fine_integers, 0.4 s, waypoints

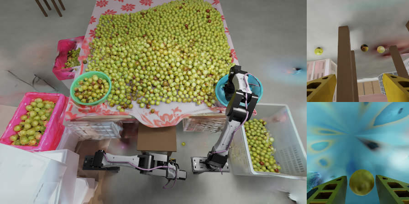R 427 -483 425, 1 -23 -97, -100 1 -1, 39. L 60 -75 152, 61 5 -79, 4 99 9, 61. Camera -137 6 1364, 48 1 -88, 2 -100 -1
42694,-48331,42507,20942,-21086,2580,3878,5990,-7467,15190,891,24864,983,6129

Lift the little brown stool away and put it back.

42615,-48273,42231,20979,-21126,2505,4970,8808,-10466,12350,284,24902,-235,6036
